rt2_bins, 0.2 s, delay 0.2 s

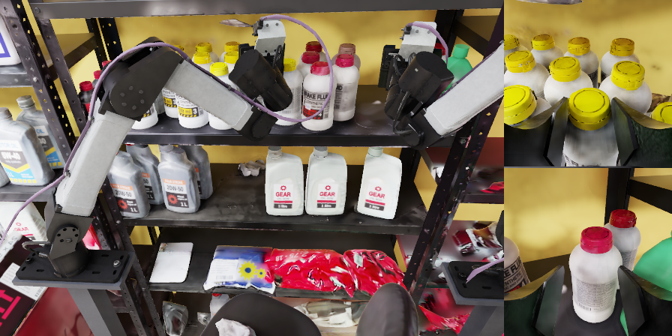R 401 -282 141, 92 -31 24, -32 -95 1, 59. L 410 74 147, 93 31 19, 32 -95 -3, 47. Camera -411 2 450, 80 9 -59, 8 -100 -4

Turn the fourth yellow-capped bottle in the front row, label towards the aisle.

0 136 125 129 127 126 122 83 126 129 126 127 131 118 85
